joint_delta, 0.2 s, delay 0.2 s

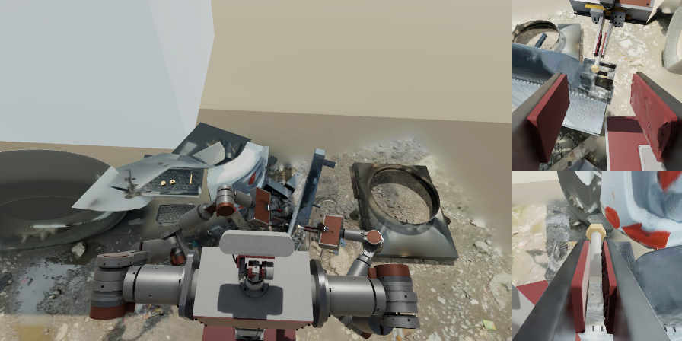R joints 96 -90 -57 -94 64 109 -88, 357 -243 109, 24 88 -40, 96 -27 -1, 7. L joints -113 -99 150 -110 -35 78 16, 366 -99 224, -1 -78 -63, -100 2 0, 40. Camera -141 11 1361, 55 0 -84, 5 -100 3

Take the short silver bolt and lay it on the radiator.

R497498498500499497497493 L500500500500500500500501
